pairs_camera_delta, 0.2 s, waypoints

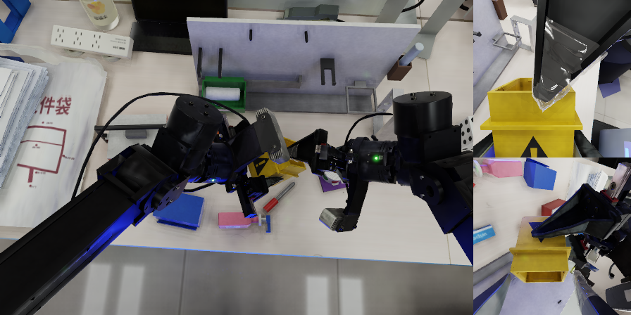R 98 -2 568, -78 -5 63, -62 -14 -77, 67. L 56 12 600, 79 3 62, 27 88 -38, 52. Camera 759, 1 -31 -95

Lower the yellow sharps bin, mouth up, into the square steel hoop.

R: position x=+0 y=-1 z=+1 rotation rx=+0.3 ry=+0.1 rz=+0.1 grip=+1 | L: rotation rx=+0.1 ry=+0.0 rz=+0.0 grip=-12
